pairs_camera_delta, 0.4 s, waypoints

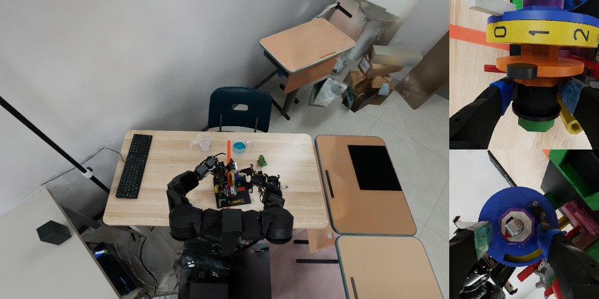R 70 146 1281, -88 -12 46, 4 94 34, 42. L -2 152 1271, 31 43 85, 18 85 -50, 44. Camera 1268, 2 -50 -87

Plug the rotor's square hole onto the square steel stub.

R: position x=+14 y=+2 z=-8 rotation rx=-0.1 ry=+0.3 rz=-0.2 grip=+1 | L: position x=+0 y=+0 z=+0 rotation rx=+0.0 ry=+0.0 rz=+0.1 grip=-44
